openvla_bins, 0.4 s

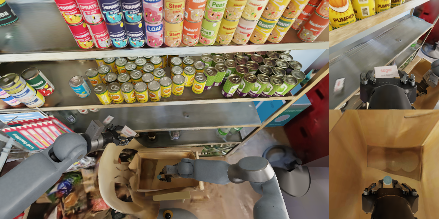R -31 441 1081, -50 46 74, -6 -86 50, 26. L -178 111 812, 45 -4 89, 74 57 -34, 75. Camera 1193, 0 -51 -86

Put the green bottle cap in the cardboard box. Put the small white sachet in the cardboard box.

128 129 132 128 128 128 39 128 128 128 128 128 128 160
